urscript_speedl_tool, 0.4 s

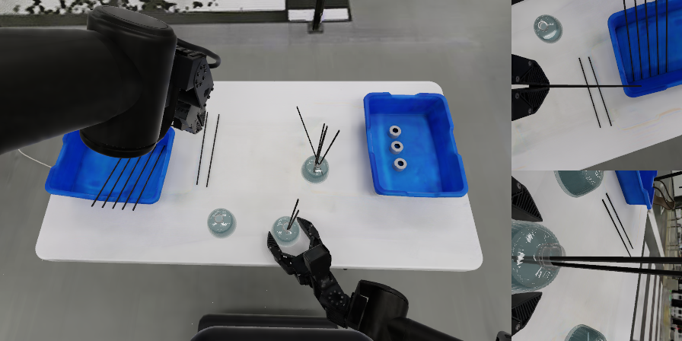R 47 834 192, -42 42 81, 89 0 46, 80. L -136 532 330, -7 97 23, 38 -19 91, 3. Camera 856, -3 92 39, 100 3 0

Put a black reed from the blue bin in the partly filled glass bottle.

speedl(in_tool([0.000, 0.000, 0.000, 0.00, 0.00, 0.00]), a=5) # right
rq_move(108) # right
speedl(in_tool([-0.197, 0.011, -0.110, 0.21, -0.66, -0.78]), a=5) # left
rq_move(255) # left
